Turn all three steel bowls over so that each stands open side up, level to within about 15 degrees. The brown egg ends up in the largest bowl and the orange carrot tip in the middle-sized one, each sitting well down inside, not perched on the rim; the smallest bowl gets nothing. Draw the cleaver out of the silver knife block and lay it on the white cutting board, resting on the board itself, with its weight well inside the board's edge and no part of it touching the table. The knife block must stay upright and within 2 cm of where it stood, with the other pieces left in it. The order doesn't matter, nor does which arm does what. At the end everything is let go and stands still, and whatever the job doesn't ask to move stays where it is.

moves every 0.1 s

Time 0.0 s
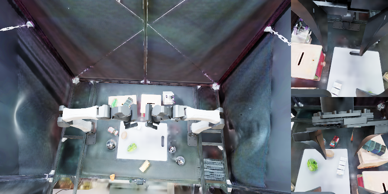C567 R503774321426567504506500600074 L485780322574567504506499400074

R508508494498500496500 L501503496503503498500
R515516487496500493500 L502505493507506496500
R524525481495499488500 L502509490510508494500
R533535475494499484500 L502515488513509494500
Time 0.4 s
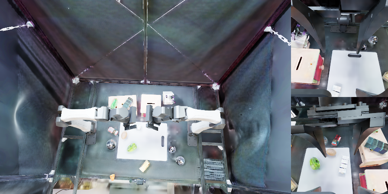C567 R505775318427568502505502600074 L485780319578562502500504400074

R536541475494499481500 L503516491513508494500
R539543476494500479500 L505515492514508493490
R539542477495500479500 L506513493515507492490
R539539477496500479500 L506512493514507491500
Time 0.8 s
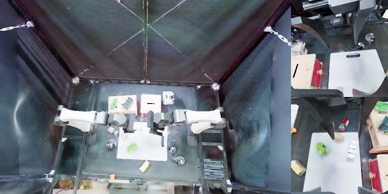C567 R513785310438579496503507600074 L486784315583556501490516402063

R540539477497500479500 L506512492515506491496
R541538478498499479500 L506512493515506490492
R540538480499500480500 L506511492515506490500
R541537480500499480500 L506511493514505490495
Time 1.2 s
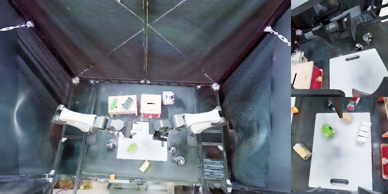C567 R522794301452587491500510599074 L487787311587548501484530406055

R541535480501498480500 L506509492515505489491
R540533481502498481500 L506509492514505489500
R540534482503497481500 L505509492515505489494
R540536483504497480500 L505509492515504489491
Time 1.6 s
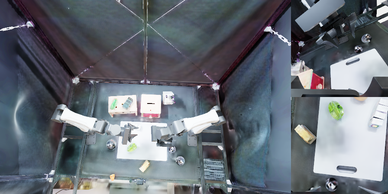C567 R532802294466593488496511599074 L488790307592539499481543412041

R538537484505497480500 L505508491515504489500
R537539485506498480500 L505508491515503488500
R536541485507498480500 L505508491515503488500
R534540487507498481500 L505509492514502489500
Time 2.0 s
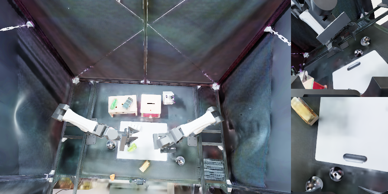C567 R542812287482598491491508599074 L489792302596528498481556420042

R524529493506500486500 L504508496511501492500
R517526497506502488500 L504508496511500493500
R513525498505503490500 L503509495511500493500
R513528498506503489500 L502513493511500494500
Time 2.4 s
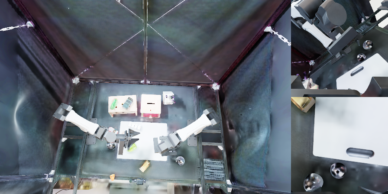C567 R545818285492600495492505600074 L490792299598519497485565425042

R513527498506503490500 L501515494510500496500
R511523499505503492500 L501513497509499497500
R509517499504502494500 L500510499507499497500
R508513501503501495500 L499511499507499497500
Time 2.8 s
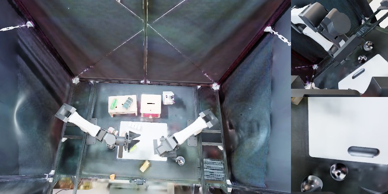C567 R547823284498600498494502600074 L491793297599514497488570430042

R508510502503501496500 L499514497508499497500
R508508503502501496500 L499516495509499498500
R509508503503500496500 L499516495509499497500
R509508503503500496500 L499514497508499497500
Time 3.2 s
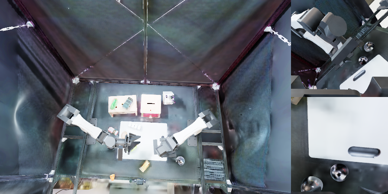C567 R547824284498600498495502600074 L492794294599510497491575434042

R508507503502500496500 L498511500506499498500
R505504503 L498510501504499500500
R502502502 L497509502503499501500
L497512502503499502500
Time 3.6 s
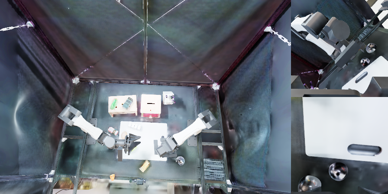C567 R549825284501600500495500600074 L492794294600506497494576435042

L496514502503499503500
L496514502503499503500
L497514501503499503500
L498510501503499502500
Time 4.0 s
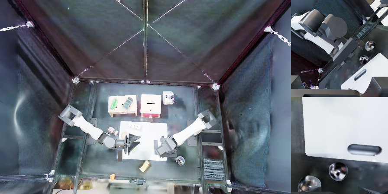C567 R549825284501600500495500600074 L492797294600508498493577437042

L499504501
hold
hold
hold
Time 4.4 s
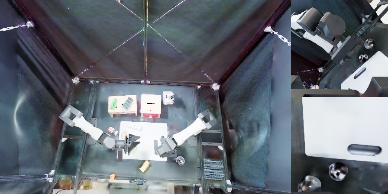C567 R549825284501600500495500600074 L491797294600509499493578438042

hold
hold
R499508499
R498516497
R497515497
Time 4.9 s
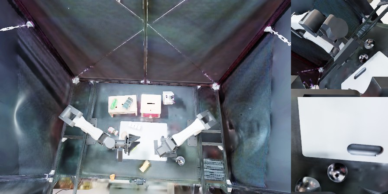C567 R550828285503600501495499600074 L491797294600509499493578438042

R495515496
R492513495498500504500
R493514495499500504500
R494514495499500503500
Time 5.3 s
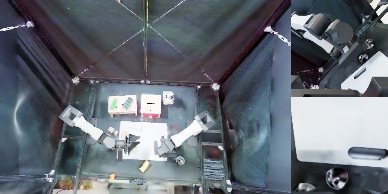C567 R550832285504600501495499600074 L491797294600509499493578438042

R494510495499500503500
R493508495498500503500
R494508495498500503500
R495509495499500503500
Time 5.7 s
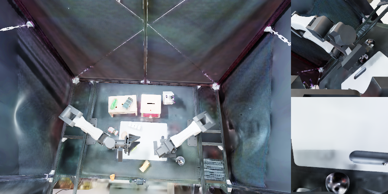C567 R549835285503600501495499600074 L491797294600509499493578438042

R495509496
R495506496
R495503495499500503500
R495501496
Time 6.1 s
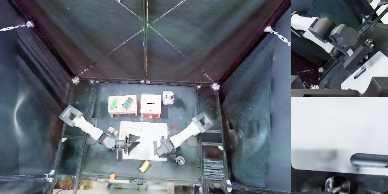C567 R549837284503600501495499600074 L491797294600509499493578438042

R496501496
R497501497
R497500497
R497500498
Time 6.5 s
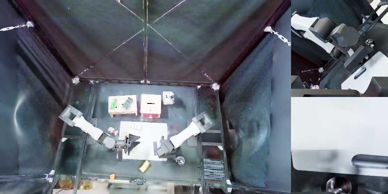C567 R549837284502600500495500600074 L491797295600508499493578438042

R498500498
R498500499
hold
hold
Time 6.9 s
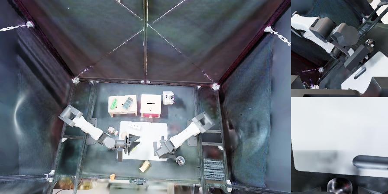C567 R548837283501600500495500600074 L491797295600508499493578438042

hold
R500499500500500500460
R500499500500500500460
R500499500500500500473
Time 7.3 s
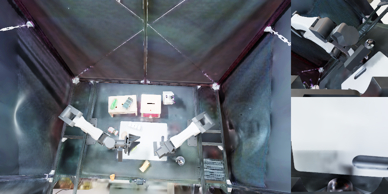C567 R548837284501600500495500600047 L491797295600508499493578438042

R500499500500500500487
R500499500500500500487
R500499500500500500487
R500488500
R500476500
R497469500495502506490
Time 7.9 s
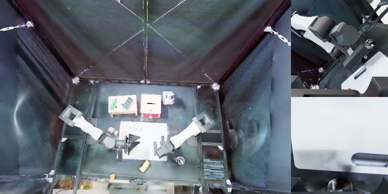C567 R548835284501600501495499600047 L491797295600508499493578438042

R492466499491503514490
R489469500489506518490
R487475502489508519490
R482483505489510518490
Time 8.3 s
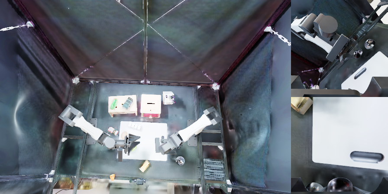C567 R545825283482598489498510599047 L491797295600508499493578438042

R477486505489510519490
R470486503489510520490
R467486501489510521490
R464486501489511522490
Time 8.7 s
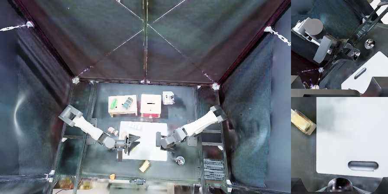C567 R538821285463591483506521598047 L491797295600508499493578438042

R462486503489511523490
R461484503489511524490
R459483503488511525490
R459481503488510525490
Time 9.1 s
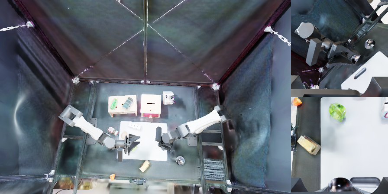C567 R528818286442579479511532594047 L491797295600508499493578438042

R458479503488510526490
R459477503488509526490
R459475503488509527490
R459472504488508528490
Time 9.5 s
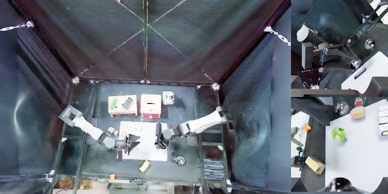C567 R518815288425563479512544589047 L491797295600508499493578438042

R460470504488508528490
R460468505488507529490
R461465505488506530490
R463466505489505529490
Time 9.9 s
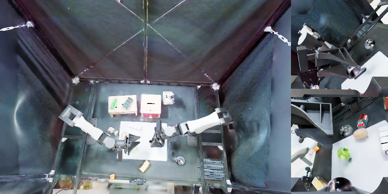C567 R508810290411541481507554584047 L491797295600508499493578438042

R466467504490504528490
R473470502491503524490
R479472502493502521490
R487475501495501515490 L508501500
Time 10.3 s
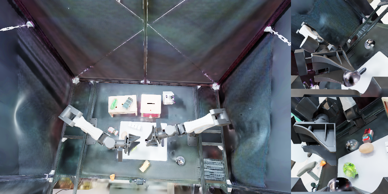C567 R501806291404523483500560580047 L491797295600508499493578438042

R492481501497500511490 L515501500
R496487501498500507490 L519501499
R499493501498500504490 L521499499
R500498501 L519494498
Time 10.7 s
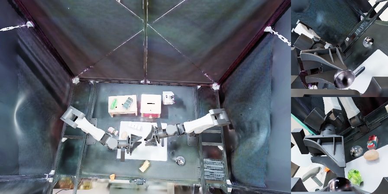C567 R499802291403516483496562579047 L495800295599511499490579439042

L518492498498500497500
L517492498498500497500
L517493498498500497500
L516494499498500497500
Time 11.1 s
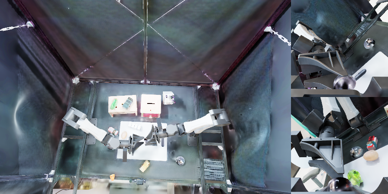C567 R499802292403515483496562578047 L498799294599511499491578439042

L515494499
L512493499
L510493499
L508493499
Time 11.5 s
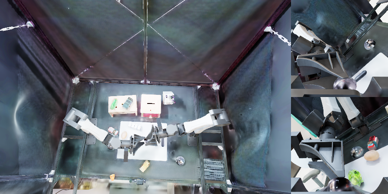C567 R499802291403515483496562578047 L499799294599511498490578438042

L508494500
L508494500
L508494500
L506495500
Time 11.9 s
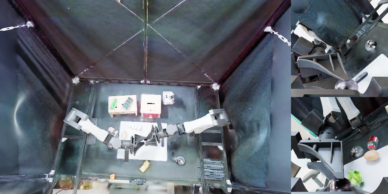C567 R499802291403515482496562578047 L501799294600509498492578438042

L503496500
hold
hold
hold
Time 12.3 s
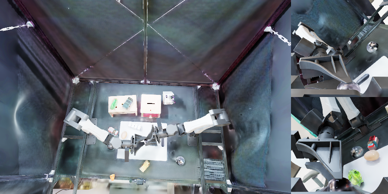C567 R499802291403515482496562578047 L501798294600508499493578437042

hold
hold
L500501500500500501460
L500501500500500501460
L500501500500500501472
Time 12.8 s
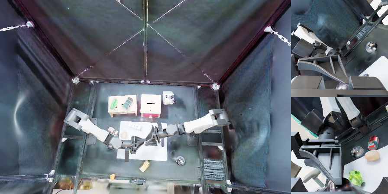C567 R499801291403515482495563577047 L501798294600509497492578438008

L500500501500499500491
L500501501500499500492
L500500501500499500492
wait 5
R500501501502500500520
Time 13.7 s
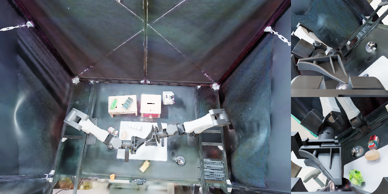C567 R499802291403515482495563577049 L501798294600509498492578438007

R500500501502500500520
R500500500501500500516 L499500501500500500493
hold
R511496502 L491500498
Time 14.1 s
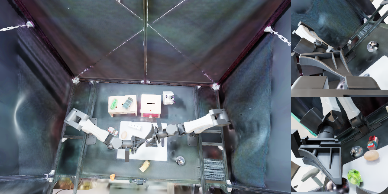C567 R499802291403516482495561579067 L501798294600508499493578438003

R523494504 L483500499
R533493505498500498500 L478500498501503505497
R535495505498500494500 L475503498501505510497
R531504502498500486500 L475508494502508517497
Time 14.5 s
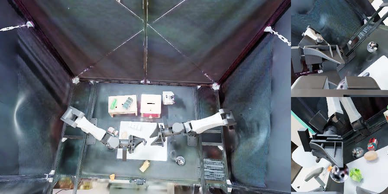C567 R508797293402513482494561579067 L497795295599510499491577437003

R529514500497500479500 L475516490502511523497
R527516495497499475500 L476522483502513528497
R527512492496499475500 L477525479502514530497
R529511488496498475500 L475530476501514532497
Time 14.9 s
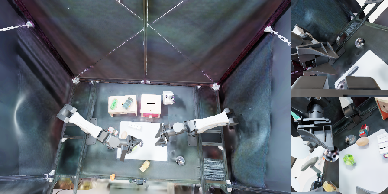C567 R516801292408533481506562579067 L493795292595529490471573438003

R530512486497497475500 L473534475501514533497
R531513485498497475500 L472536474501512534497
R531513484499497476500 L472537474501512534497
R531513482500496476500 L472539473501511535497
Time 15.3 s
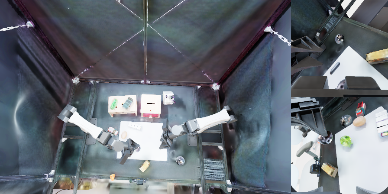C567 R524805287419554475515559579067 L489800284583553482448561441003

R530512483501496477500 L470539475500510535497
R529510483501496478505 L469536474500509534497
R529508482502496479505 L467534474500508534497
R529507482503496480500 L466532474501507533497
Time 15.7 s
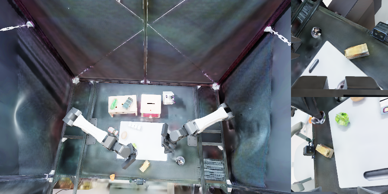C567 R534810281437572472521551583072 L485808277563574477429543444003

R529506481503495481500 L465531475501507533497
R529504483504496482500 L464530477501506533497
R529503483504496482500 L464529478501505534497
R529502482505496482500 L464528479502504534497
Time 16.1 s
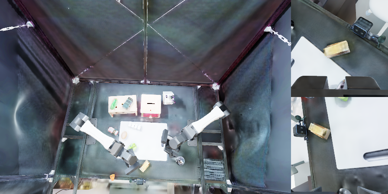C567 R543813275455585472522541589072 L480815269539589477418522447003

R528502482506496483500 L464526480502503533497
R528503483507496483500 L463526482502501533497
R527503484507497483500 L463525484502500533497
R526504484508498483500 L465525486502498533497
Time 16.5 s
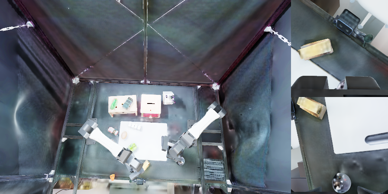C567 R552816270474594479521527594072 L475823263513597479415500447003

R525504484509498484500 L467525487502497532497
R517501488506500489500 L471517492502498525497
R514502489505502491500 L474514495501497522497
R511502490505503491500 L478511496501496520497
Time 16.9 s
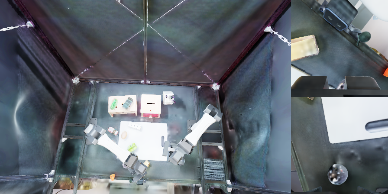C567 R558819268488599489521514597072 L471829261492598482419483444003

R510503488506503491500 L482511495501496518497
R506500489503503494500 L484510496500497514497
R504499490501504496500 L485509500500498511497
R502499491501504497500 L488507500500498508497
